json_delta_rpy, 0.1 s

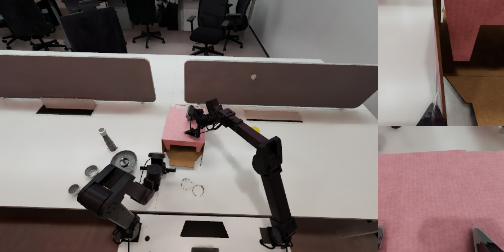R 469 83 134, 16 80 -58, 98 -18 1, 87. L 318 218 33, 91 -4 -41, -5 -100 -1, 0. Camera -100 75 817, 64 0 -77, 2 -100 2

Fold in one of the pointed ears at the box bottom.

{"right": {"grip": 1.00}, "left": {"position": {"x": 3.5, "y": -9.5, "z": 0.6}, "rotation": {"roll": -0.2, "pitch": -0.1, "yaw": 0.1}}}
